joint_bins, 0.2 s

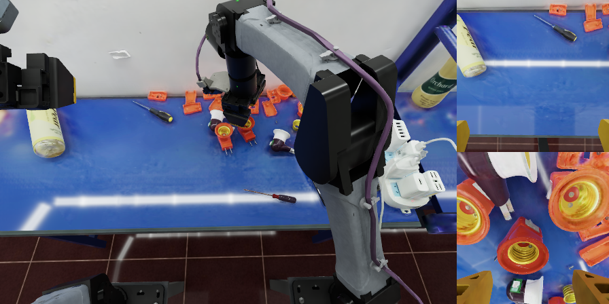R joints 26 135 126 -84 7 -37, 409 -52 78, 0 -13 -99, 89 -44 5, 56. L joints 12 77 97 -83 5 10, 277 273 300, 47 1 -88, 1 -100 -1, 93. Camera 52 5 546, 46 -2 -89, -3 -100 1

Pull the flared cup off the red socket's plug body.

128 132 128 127 128 128 152 127 122 117 136 132 131 255
